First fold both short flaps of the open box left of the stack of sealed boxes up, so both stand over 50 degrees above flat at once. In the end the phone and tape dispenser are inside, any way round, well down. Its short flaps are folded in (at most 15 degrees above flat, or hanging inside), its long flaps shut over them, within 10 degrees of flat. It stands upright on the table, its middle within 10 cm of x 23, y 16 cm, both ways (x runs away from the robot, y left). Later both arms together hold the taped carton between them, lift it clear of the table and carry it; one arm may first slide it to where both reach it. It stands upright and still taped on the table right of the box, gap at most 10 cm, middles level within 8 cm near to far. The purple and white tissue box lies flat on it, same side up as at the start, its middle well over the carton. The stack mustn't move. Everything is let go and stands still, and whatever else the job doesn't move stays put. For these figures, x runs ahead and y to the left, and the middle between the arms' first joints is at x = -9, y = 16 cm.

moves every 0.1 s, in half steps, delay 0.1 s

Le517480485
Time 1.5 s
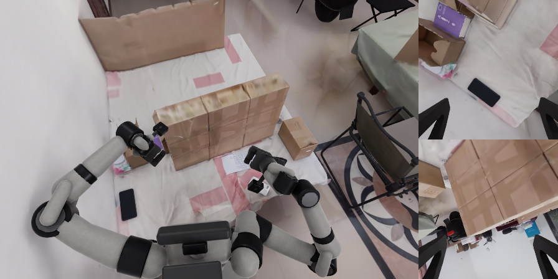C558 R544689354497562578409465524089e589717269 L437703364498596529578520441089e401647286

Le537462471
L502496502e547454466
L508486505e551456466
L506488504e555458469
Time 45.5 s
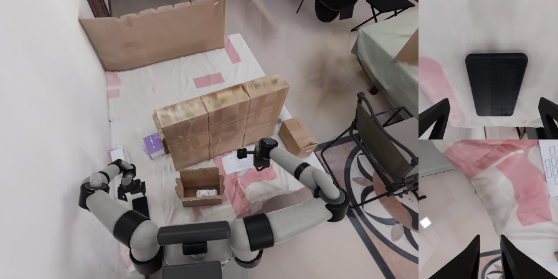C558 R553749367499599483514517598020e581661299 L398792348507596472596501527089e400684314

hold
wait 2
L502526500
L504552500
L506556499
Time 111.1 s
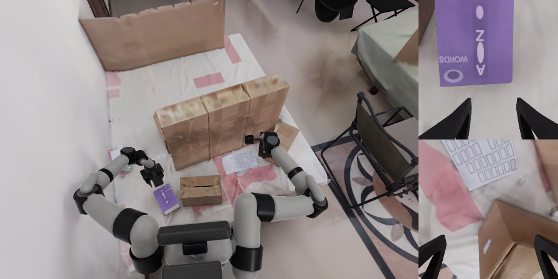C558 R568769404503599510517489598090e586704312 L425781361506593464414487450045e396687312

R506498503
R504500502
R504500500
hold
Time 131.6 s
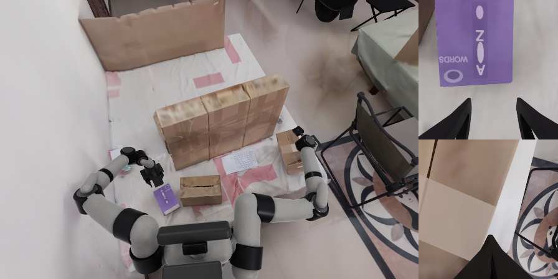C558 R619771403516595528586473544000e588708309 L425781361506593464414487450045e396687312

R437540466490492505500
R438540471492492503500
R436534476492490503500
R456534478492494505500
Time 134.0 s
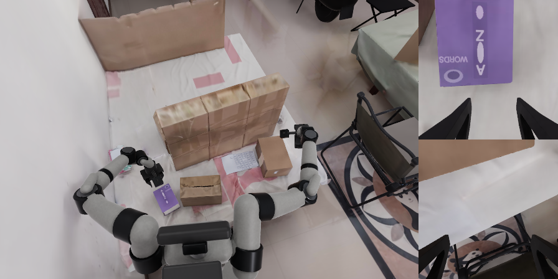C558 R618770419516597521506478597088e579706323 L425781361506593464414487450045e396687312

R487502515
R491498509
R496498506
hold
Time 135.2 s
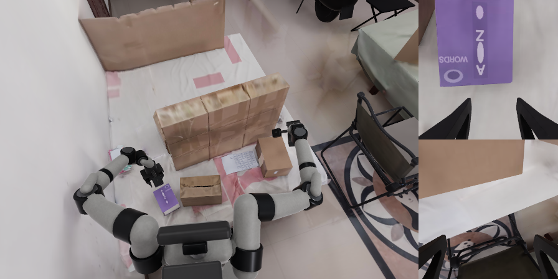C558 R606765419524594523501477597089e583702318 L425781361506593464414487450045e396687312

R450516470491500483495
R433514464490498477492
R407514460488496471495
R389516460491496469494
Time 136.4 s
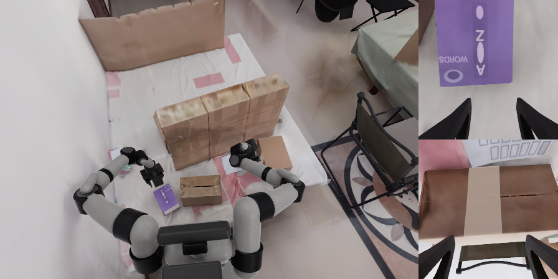C558 R561777402566574514487493599072e572707326 L425781361506593464414487450045e396687312

hold
hold
hold
hold
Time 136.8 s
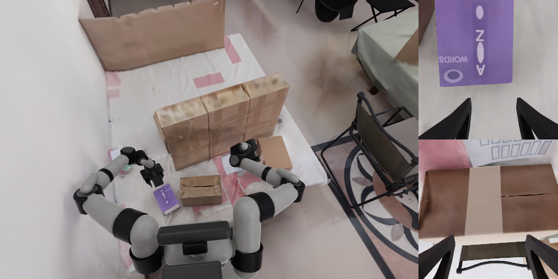C558 R561777402566574513488493599072e572707326 L425781361506593464414487450045e396687312

hold
R504512504498500502500
R509524507498500504500
R513534507496500504500
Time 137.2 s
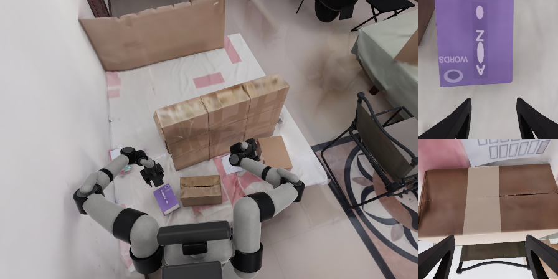C558 R561777403565575513489493599072e571707327 L425781361506593464414487450045e396687312

R514546503496498504500e489496509
R514530503e491484509
R518504506
R517488515
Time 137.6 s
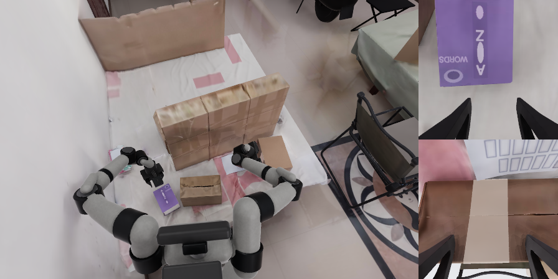C558 R564784403563577510489496599072e570707328 L425781361506593464414487450045e396687312

R519496508
R522496502500500502500e504476500
R522492502500500504500e506468501
R530478507502498504500
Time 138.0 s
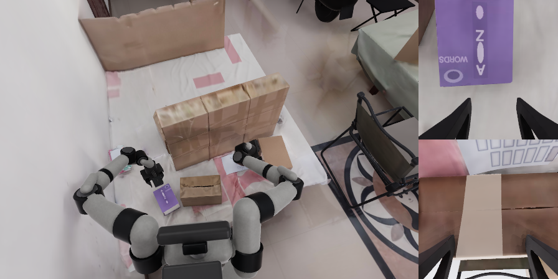C558 R566783403561579510489496599072e571704327 L425781361506593464414487450045e396687312

R531474509502498504500
R542470508502500504500
R543470508501500506500
R551468508503500508500
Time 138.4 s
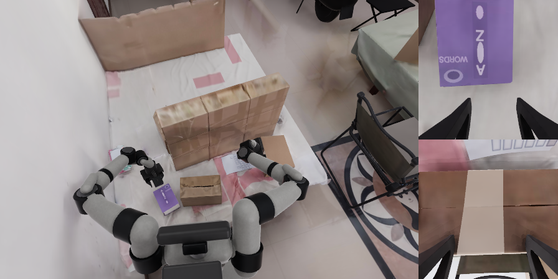C558 R570778404557582510488497599072e574699325 L425781361506593464414487450045e396687312

R556468507503500508500e522460480
R560468505501500510500e522458480
R562466507501500510500
R566470506501502510500
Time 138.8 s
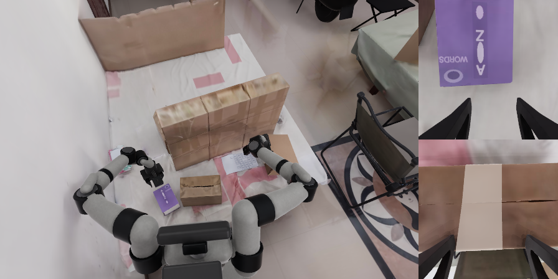C558 R577773406550586510487496599072e577693322 L425781361506593464414487450045e396687312

R566474504501502510500
R564480503499500510500
R564484503499500510500
R560490501501502510500
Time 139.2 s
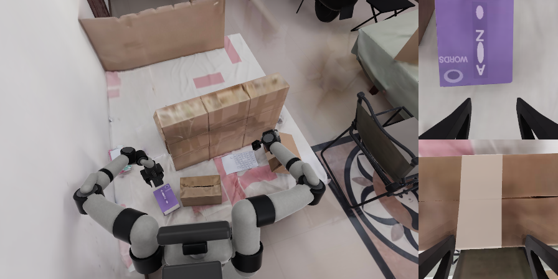C558 R588766408541591509488496599072e581689319 L425781361506593464414487450045e396687312

R554496501501500510500
R546502500499500510500
R544506498499500510500
R538508497499500508500
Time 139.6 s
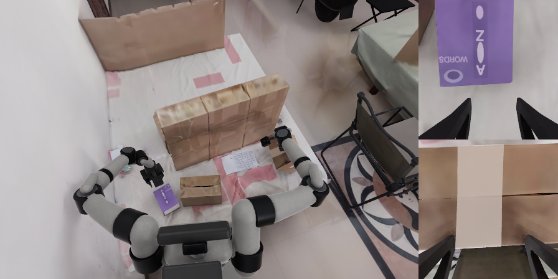C558 R596764409535593509488495599072e582687317 L425781361506593464414487450045e396687312

R536510497499500508500
R532512497497500508500
R532508501499500508500
R526508502499500508500
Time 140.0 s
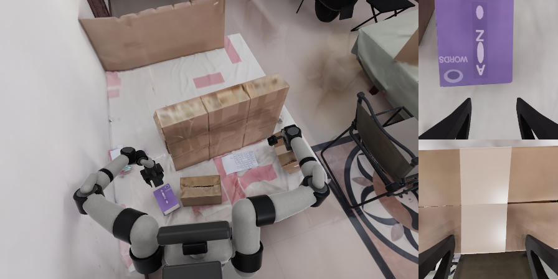C558 R605763409530595508489495599072e582688318 L425781361506593464414487450045e396687312

R518512502499500508500
R512502499
R506488499
R504476498
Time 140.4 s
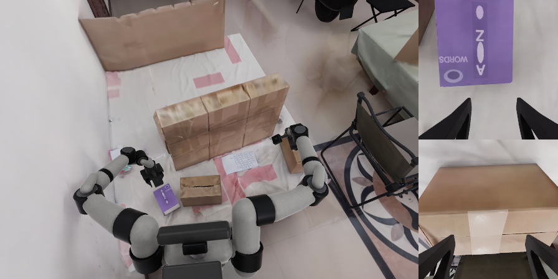C558 R607763409527596508488495599072e582688318 L425781361506593464414487450045e396687312

R508468499
R512476499
R506488499
R502502496
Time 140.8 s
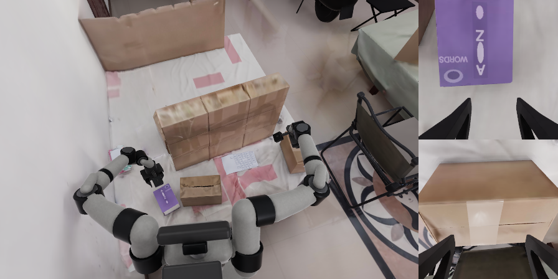C558 R608758410527596509489494599072e582687318 L425781361506593464414487450045e396687312

R504504494
R503504494
R503504494
R504502496
hold
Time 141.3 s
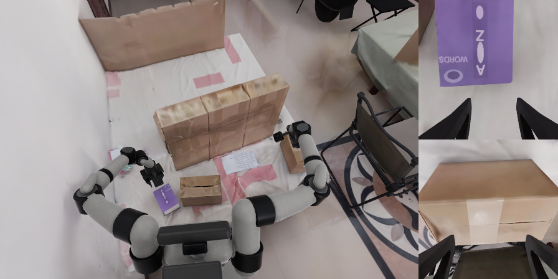C558 R608758410527596508489494599072e583687318 L425781361506593464414487450045e396687312

hold
Re513524489
Re521544484
R503510494
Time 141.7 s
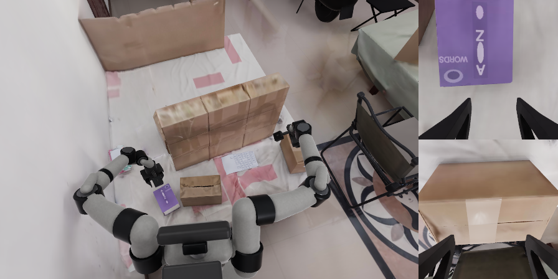C558 R607756411526596510488493599072e584689317 L425781361506593464414487450045e396687312

R505520486
R501506494
R498494504
R500492504
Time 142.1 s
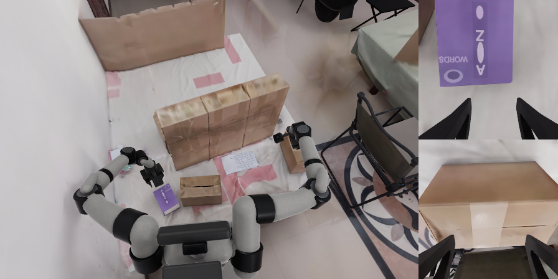C558 R607758410526596509488494599072e585691316 L425781361506593464414487450045e396687312

R502500496
R503504494
hold
hold
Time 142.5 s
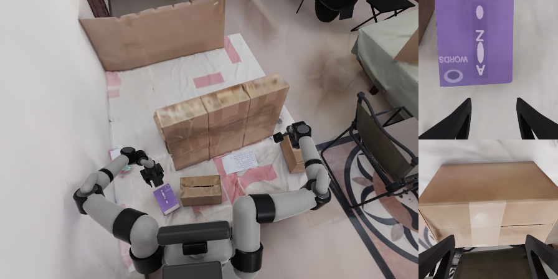C558 R608759409526596508489495599072e585692316 L425781361506593464414487450045e396687312

hold
hold
hold
R518508479505520506500
R535518461509542511500
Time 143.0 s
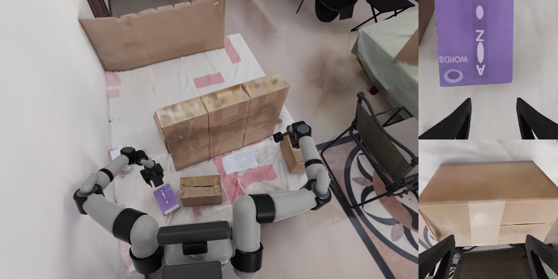C558 R608759408525597508494494600072e586691314 L425781361506593464414487450045e396687312

R551522448511552511506
R545528448511552513506
R540526451513550513508
R544522452513550511505
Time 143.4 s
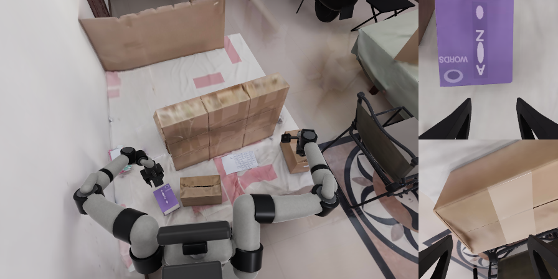C558 R617763398518598507533487593079e589689309 L425781361506593464414487450045e396687312

R546522450511550511507
R546522452511550511505
R546524452513550511507
R549524448511552511505
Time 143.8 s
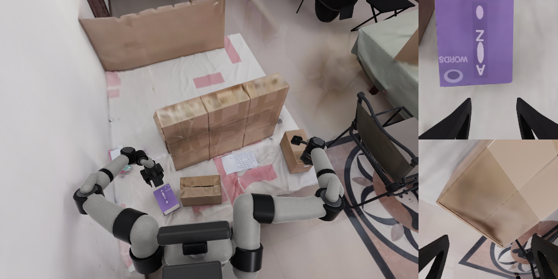C558 R625767389511599510565485574086e590686305 L425781361506593464414487450045e396687312

R535516465506532504500
R517506489502508498500
R502500504
R497500506
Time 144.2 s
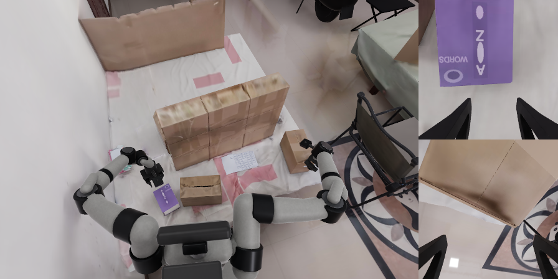C558 R629769383510599510576486563088e591685304 L425781361506593464414487450045e396687312

R497500506
R500500504
hold
hold
hold
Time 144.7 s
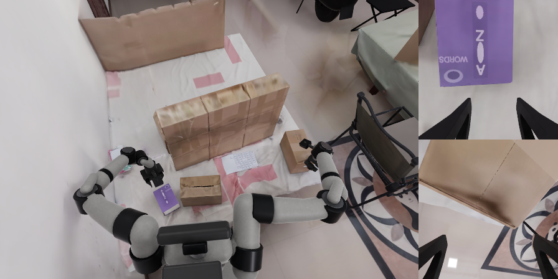C558 R630769384511599511575485564088e591685304 L425781361506593464414487450045e396687312

hold
R500514502
R498530502
R496542500
R496548498
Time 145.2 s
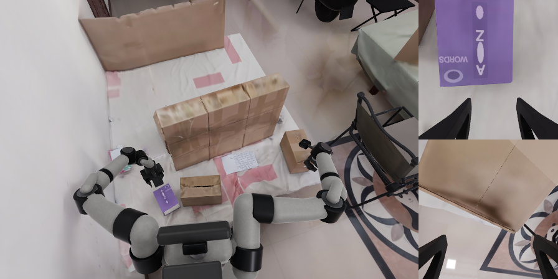C558 R629772384511599511575484564088e591686304 L425781361506593464414487450045e396687312

R488532497
R478516496500500502500
R465506487
R452508476498498504500
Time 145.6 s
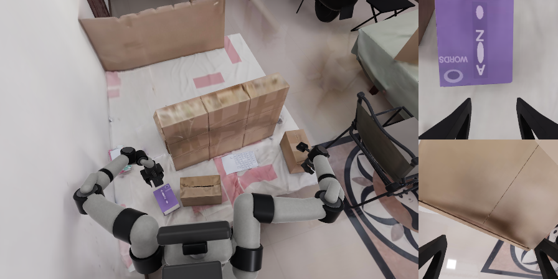C558 R627776383512599512575484564089e591688304 L425781361506593464414487450045e396687312

R446508473
R446510475
R444510477498498504500
R440512479497496506500
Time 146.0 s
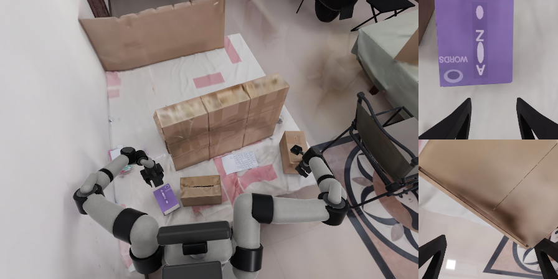C558 R618777379512599512574483565090e591683301 L425781361506593464414487450045e396687312

R437510483497494506500
R435510484497494506500
R433510486496494506500
R433510488496492506500
